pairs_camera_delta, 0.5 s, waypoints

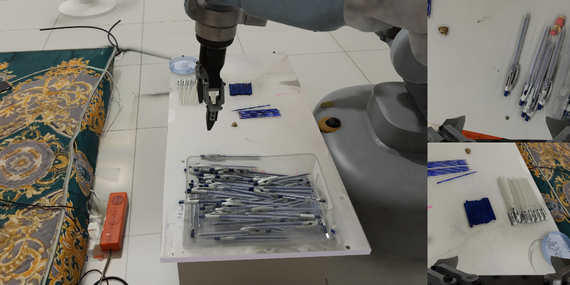R 158 -371 1140, -51 84 21, -86 -52 0, 104. L -19 -58 844, -11 74 66, 21 67 -71, 91. Camera 609, -1 -78 -63

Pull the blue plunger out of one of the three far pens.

R: position x=+0 y=+0 z=+0 rotation rx=+0.0 ry=+0.0 rz=+0.0 | L: position x=-8 y=+36 z=+34 rotation rx=-3.7 ry=+13.7 rz=+3.0 grip=-20
